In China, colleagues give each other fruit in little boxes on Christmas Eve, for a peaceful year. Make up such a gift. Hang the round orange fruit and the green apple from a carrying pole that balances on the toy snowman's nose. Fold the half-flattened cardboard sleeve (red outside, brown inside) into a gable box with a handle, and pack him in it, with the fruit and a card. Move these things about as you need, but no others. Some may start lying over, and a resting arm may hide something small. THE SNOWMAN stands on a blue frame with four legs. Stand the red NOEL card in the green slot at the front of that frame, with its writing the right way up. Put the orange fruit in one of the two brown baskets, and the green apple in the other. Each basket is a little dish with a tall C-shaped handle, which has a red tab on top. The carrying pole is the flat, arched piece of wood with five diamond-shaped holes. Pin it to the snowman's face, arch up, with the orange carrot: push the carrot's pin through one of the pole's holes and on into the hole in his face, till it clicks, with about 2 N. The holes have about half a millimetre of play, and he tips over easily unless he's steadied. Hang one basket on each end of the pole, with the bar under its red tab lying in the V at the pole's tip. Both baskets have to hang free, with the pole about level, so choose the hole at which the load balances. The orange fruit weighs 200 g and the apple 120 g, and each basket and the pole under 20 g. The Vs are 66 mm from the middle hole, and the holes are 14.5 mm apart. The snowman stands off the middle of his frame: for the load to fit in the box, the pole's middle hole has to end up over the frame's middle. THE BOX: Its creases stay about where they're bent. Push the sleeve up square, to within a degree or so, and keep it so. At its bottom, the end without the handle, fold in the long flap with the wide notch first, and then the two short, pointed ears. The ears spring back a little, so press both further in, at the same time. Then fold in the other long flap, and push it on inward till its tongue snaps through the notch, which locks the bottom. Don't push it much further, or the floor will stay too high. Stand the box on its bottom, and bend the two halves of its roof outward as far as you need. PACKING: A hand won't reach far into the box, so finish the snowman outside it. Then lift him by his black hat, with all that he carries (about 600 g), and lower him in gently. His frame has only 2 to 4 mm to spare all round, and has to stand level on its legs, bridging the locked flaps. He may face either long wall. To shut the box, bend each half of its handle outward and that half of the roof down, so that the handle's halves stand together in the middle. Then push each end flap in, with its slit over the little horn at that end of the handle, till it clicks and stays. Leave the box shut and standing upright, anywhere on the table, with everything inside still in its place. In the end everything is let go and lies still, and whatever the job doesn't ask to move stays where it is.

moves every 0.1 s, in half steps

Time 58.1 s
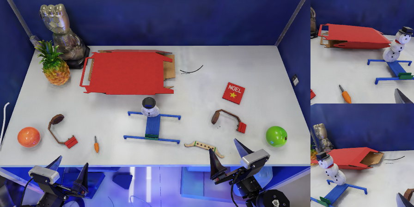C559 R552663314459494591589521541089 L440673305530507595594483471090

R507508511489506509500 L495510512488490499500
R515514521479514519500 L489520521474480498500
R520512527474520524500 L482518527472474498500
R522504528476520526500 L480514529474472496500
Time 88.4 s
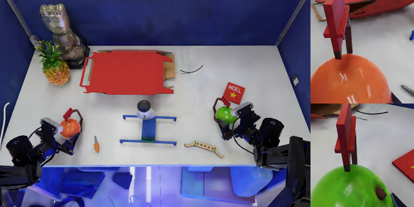C559 R570699359453536581587500550076 L423699344547535581587498451071

R485496521 L502504524
R489500517 L501504522
R489498515 L501506522
R491494511 L497502518
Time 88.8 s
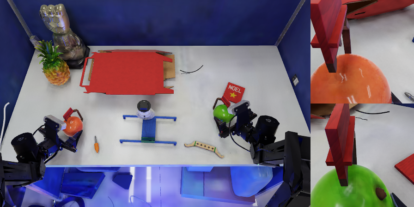C559 R568700361453537581587500550076 L425701347547535581587498451071

R494498506 L493506512
R496502504 L491508509
R496506504 L493512508
R494506502 L493508508
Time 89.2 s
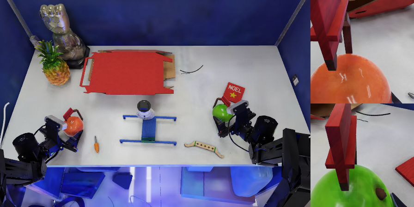C559 R568701362453535581586499551076 L425702347546534582587498451071

R496504500 L494506506
R496504498 L494504506
R496504498498500504514 L494504504500496502519
R496504498498500504513 L494504504500496502519
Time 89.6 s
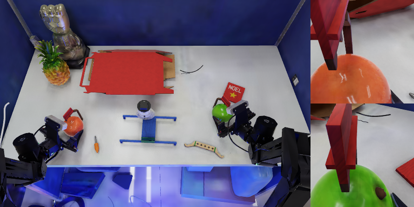C559 R567701362453534581586499551082 L425702348546533582587499451080

R496502496498500502511 L494504504500496502516
R496500498 L494508504
L494508502
R496498498 L496508502
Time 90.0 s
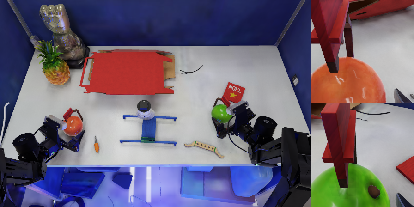C559 R568702362453535581587500550088 L425702348546533582587500451088

R496498498 L496506502
R496498498 L496506502
R496498500 L494508502
R496498500 L494508502
R496496500 L494508502
R496498500 L494508502
R496498498 L494508502
R496496500 L496504502
R496498500
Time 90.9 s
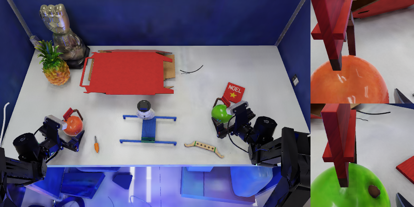C559 R568702362453535581587500550088 L424702348545534583588500452088

R496498500
R496498500
R496498500
R496498498
R496498498
R496498500
R496498498
R512492475 L486494475
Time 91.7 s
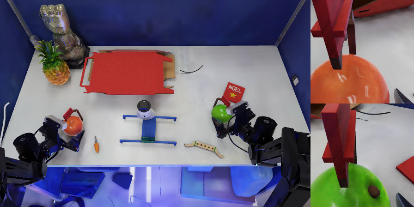C559 R568702361453535581587500550088 L424703348544534583588499453088

R527486452 L471488448
R525486454 L473488448
R519488449498494500500 L484488447498502500500
R522488437498492498500 L486488439496498500500
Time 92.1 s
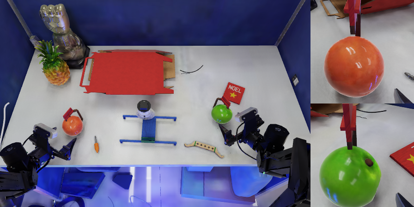C559 R574699352453535581587500550088 L418700338542535584589499455088

R510494439492482493500 L511492449490486501500
R492502447489472489500 L538500465484476501500
R477508450485464487492 L550506475480466501491
R473512452483462485492 L546508479476460498491
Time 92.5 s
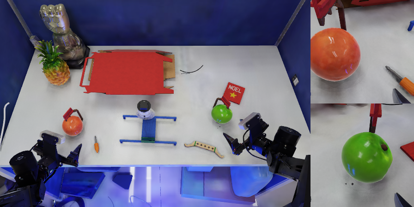C559 R574698344445544571578496563083 L426699331530543585595497468083

R471512450483460485479 L544510479476458498478
R471510448483460485483 L542512477474456498482
R471508448483462485474 L542514475474456500474
R471508448485462485482 L542512475474454500482
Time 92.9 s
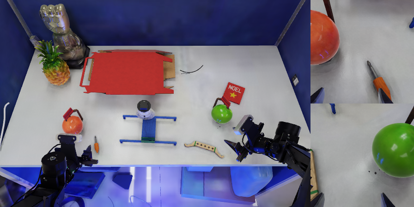C559 R570699337436556552561495579053 L437700327509556582600495492052

R482506463489476491491 L519508485484468501491
R484506467489478491490 L513508485486470501490
R484506469489476491491 L521504485486472501491
R482506467488476493495 L525504486486474501495
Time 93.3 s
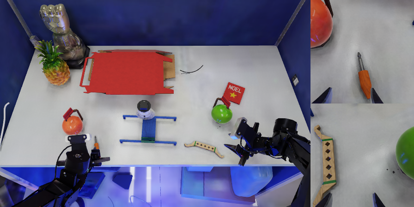C559 R568700333434563541550496587041 L443700324497563578600496507039

R488504473492486497500 L509506489490480501500
R489502479492488497500 L505506490492482501500
R489502481492488495500 L507504492492484501500
R489502479492488497500 L509502493494486502500
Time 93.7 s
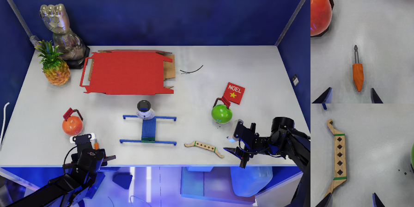C559 R566700330434567533542497591040 L446700323490567573598497517039

R489502479492490497500 L507504492494486504500
R491502481492490497500 L507504492494486504500
R491500483494490498500 L507502492494486504500
R491500481494490500500 L505502492494488504500
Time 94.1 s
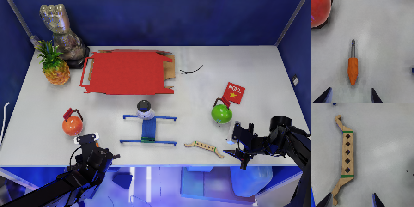C559 R566701327434570527536498593040 L449701322484570569597498524039

R491500485494494500500 L500502494496490504500
R493500489494496502500 L494500498498494504500
R495500492 L492500499
R495500492 L492500501
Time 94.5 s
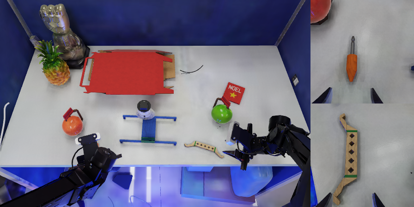C559 R565701327434571525533498594040 L450701321482572567596499527039

R495498492 L494498502
R495498492 L494498502
R495498492 L494498502
R495498492 L494500500
R495498492 L494500500
R495498492 L494500500
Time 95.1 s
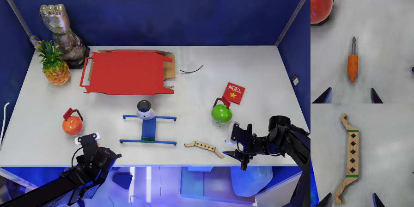C559 R565701326434571524533499594040 L450701321482572567596499527039

R496498496 L496500500
L496500500
L496500500
L496500500
L496500500
L496500500
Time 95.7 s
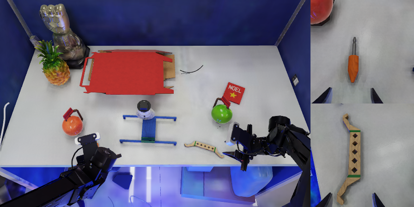C559 R565701326434571523533500594040 L449701321481571567596499528039

hold
hold
hold
hold
R484518505 L495516518
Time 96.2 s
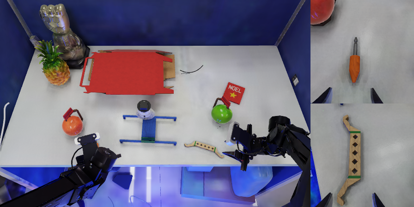C559 R564701326433571523533500594040 L449701321480571567596500528039

R469534510 L490532533
R465538514 L493536540
R469536516 L498534536
R475532514 L498528530
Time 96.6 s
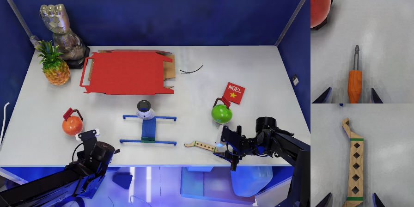C559 R557708327432570522531501595040 L446708328479572567596501529039

R479528513 L498524528
R491518509 L503512518
R502510506 L505502508
R506506502500502496460 L506502500500504498461
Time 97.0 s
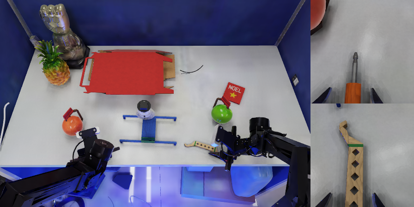C559 R554710328432570522532500595033 L446710330479571567596501529031

R506504500500502496460 L506502500500502498461
R506504502500502496475 L504502500500502498477
R506504500500502496482 L502502500500502498486
R506504500500502496482 L504502500500502498486
R506504500500502496482 L504504498500502498486
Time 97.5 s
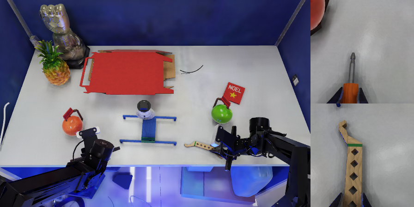C559 R554710329432570522532500595018 L446710331479571568596500529015

R506504500 L504502498
R506504500
R502464502502502496490 L504464498500502496490
R498426502504500496490 L508424497501502492490
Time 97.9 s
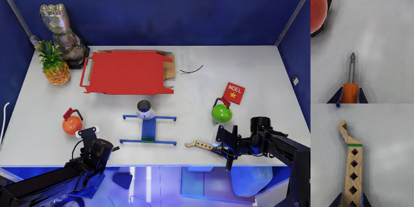C559 R555706329434571524532498595018 L446706330480571568596499529015

R476428506518498497490 L524428498503504478490
R458456503528496496490 L537462490502506466490
R449474509536494494490 L545482487503506460490
R451472519542494495490 L547480489505506456490
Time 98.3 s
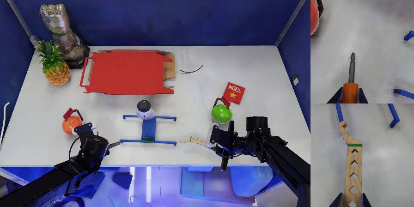C559 R548698329435568534528479594018 L452697329495571570594480527015

R452470523544496495490 L549476493507506454490
R452468523544496495490 L551474493509506453490
R450468523547496493490 L550472495509506453490
R450466523547496493490 L552470496509506453490
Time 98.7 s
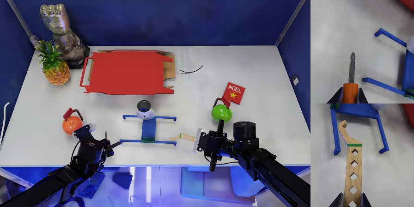C559 R538694331437560549522454586018 L460694328516566573586454523015

R452464523546496495490 L552468496511506453490
R452462523546496495490 L553468494511506455490
R450462521546496495490 L553466494511508453490
R450462521548496495490 L552464496511508453490
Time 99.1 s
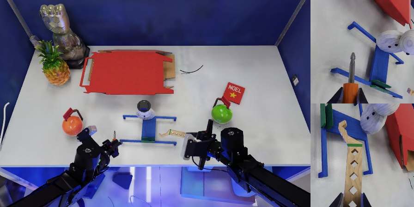C559 R529690333437548561516432571018 L468690327534555576570431519015

R450462521548496495490 L552464496511508453490
R450460521549496493490 L552462496511506453490
R450458521551496493490 L551464493509508453490
R451458519550496495490 L551462493511508453490
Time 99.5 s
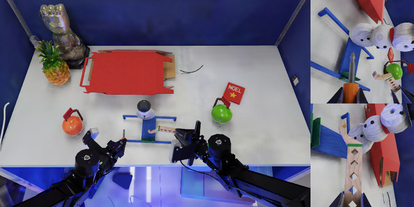C559 R519685335436534569509414551018 L476685326548540578549414514015

R451456519550496495490 L551460491511508451490
R451454517550496495490 L549458491511508451490
R469462514534498498490 L532466494510506467490
R473462512532498500490 L528468494510506471490
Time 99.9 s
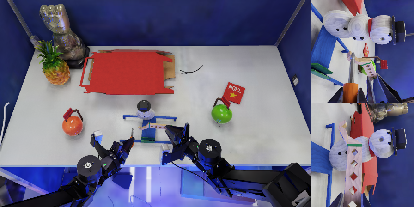C559 R512681337435520573504405530018 L483681325557524578528404509015

R469466512532498498490 L529470492508506470490
R467466510532496498490 L529470492508506470490
R481470509524498502490 L520474495507504480490
R485474507520500501490 L516480495507504482490
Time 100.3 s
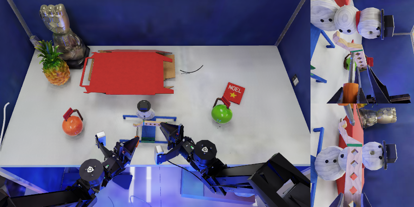C559 R507679338434512574501401517018 L487679324561514578515401506015

R484476505520500501490 L514482495507504482490
R482476505520498501490 L515480493507504482490
R484476505518498501490 L515478493507504484490
R484476505518500501490 L515480493505504484490
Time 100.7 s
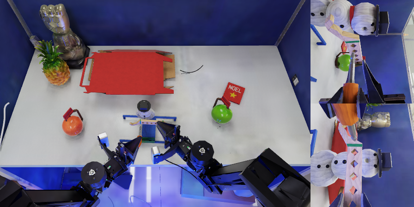C559 R504677339433506574500400508018 L490677324562507578507400504015

R484476505518500501490 L515480493505504484490
R488478505516500501490 L512480495505504486490
R494480504512500503490 L506482496507504490490
R496484502508500503490 L504486496504502494490
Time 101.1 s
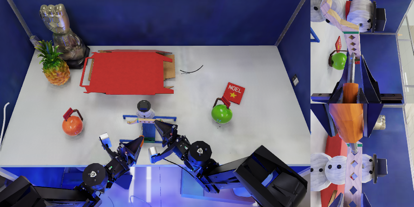C559 R502676339432503574499400503018 L491676324563503578501400503015

R498486502506500502490 L504488496504504496490
R498486502 L504490496
R498486502 L504490494504504498490
R498488502 L504490494504504498490
R498488500 L504490496504504498490
R500488502 L504490496504504498490
R498488500 L504490496504504498490
R498488502 L504490494504504498490
R500488502 L504490494504504498490
R498488500 L502490496
R498488500 L502490496
R497486510 L504490506
R497486520504498502490 L505490518
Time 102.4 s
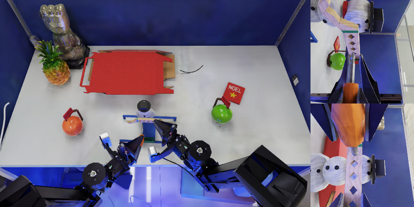C559 R502675340432502573499400501018 L491675325563502578500400502015

R497488516 L505492514
R497492514 L503498510
R495492514 L503498512502502500490
R495490516504496500490 L503498514
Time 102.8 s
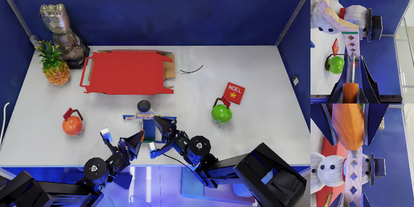C559 R502675343431502573499400502018 L492675328562501578500400502015

R497492510 L504496506
R496492504 L504496506
R496492500 L505496508
R496492500 L503498512502500500490
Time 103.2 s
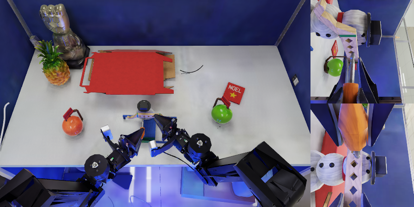C559 R502675344431503573498400502018 L492675331562501578500400502015

R496492500 L503500510
R496490500 L502498504
R496490500 L502496500
R498490500
R498490500
R496490500
R498490500
R498490500
R498490500
R498490500
R498490500
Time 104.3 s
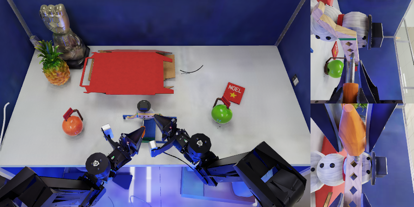C559 R502675344431503572498400501018 L492675332562501578500400501015

R498490502
R498492500
R498494500
R498496500
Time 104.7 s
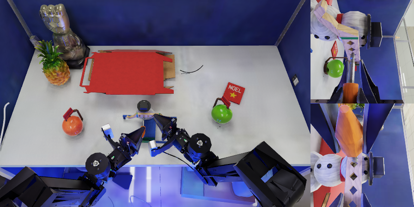C559 R502674344431502572498400501018 L492675332562501578500400501015

hold
hold
hold
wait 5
L500500506
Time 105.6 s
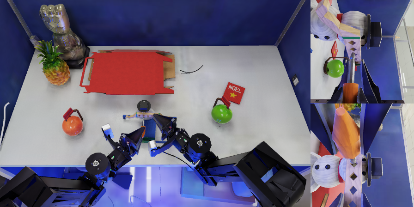C559 R501674344431501572499400500018 L492674332562501578500400501015

L499502512
L499504510
L499506510498498500490
L501504514
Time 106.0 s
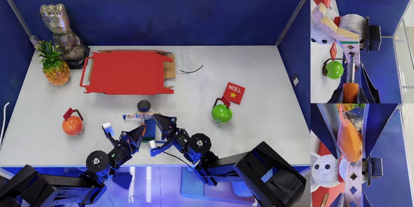C559 R502674344431501572499400500018 L492674334562500578500400500015

L499504512
L500504506
L500506502
L500506502
L500504502
hold
L500504502
L500504502
L500504502
L500504502
L500504500
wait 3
R500502502 L500504506500498500490
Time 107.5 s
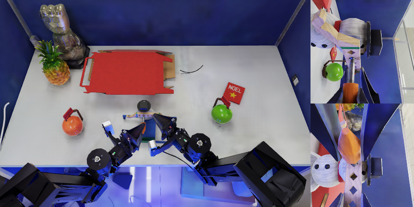C559 R502674344431501572499400500018 L492674335562500579500400501015

R500502504 L499504514
R500500504 L501500516
R500496504 L501498516502496500490
L499500512
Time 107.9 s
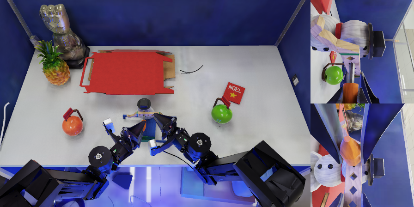C559 R502674345431501573499400500018 L493675337561500579499400501015

L499502512
L499502516
L499502512
R498502498 L500504506
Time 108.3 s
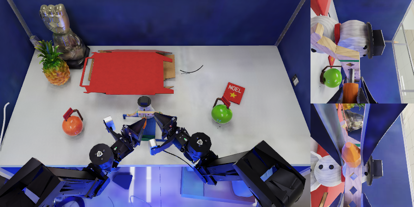C559 R502674345431500573499400500018 L493674339560499580499400500015

R496504498 L500506504
R498504498 L500506504
R498504498 L498506502
R496504498 L498506502
R498504498 L498506502
R498504496 L498506500
R498504496 L500506500
R498504498 L500506502
R498504498 L498506502
R496504498 L498506502
R498504496 L500506500
R498504498 L500506500
R496502494 L498506498
R497502492 L496504494
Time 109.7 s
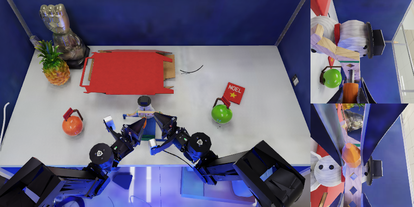C559 R502674345432500573499400499018 L493674340560499580499400500015

R497502492 L497504492
R498500494 L497504490
L499502490
L499500490
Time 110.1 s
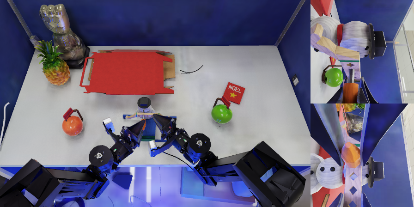C559 R501674344430501572499400500018 L492675338560500580500400501015

L499498492
R502496502 L500496496
R502496502 L500496498
R502496502
R502496502
R502496502 L500496498
R502496502
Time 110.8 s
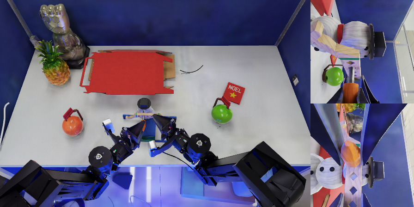C559 R501674344430501572498400500018 L492675337560501580500400501015

hold
hold
hold
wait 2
R502500500 L500500496500502500490
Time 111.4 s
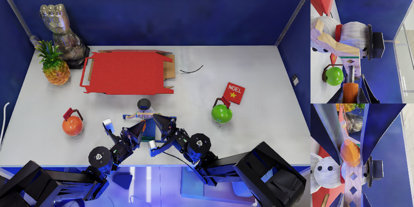C559 R501674344431501572499400500018 L492675337560500580500400500015

R502498500 L502498494
L502498496
hold
hold
